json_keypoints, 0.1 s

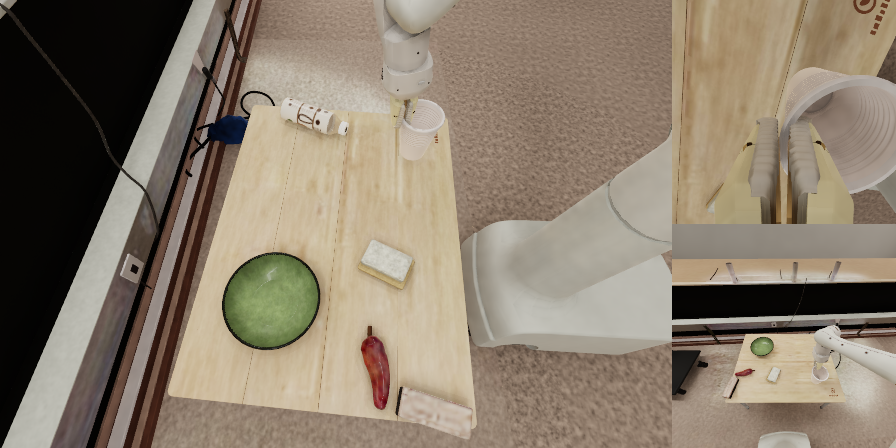R 441 -220 171, -11 -3 -99, -97 -23 11, 9. Camera 559 325 703, 3 -46 -89, -100 -6 0
{"arm": {"points": [453.5, -216.9, 289.9, 454.5, -216.7, 169.0, 426.6, -223.4, 172.2]}}

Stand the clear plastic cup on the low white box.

{"arm": {"points": [457.6, -202.6, 309.1, 457.4, -202.5, 188.5, 433.2, -208.4, 191.1]}}
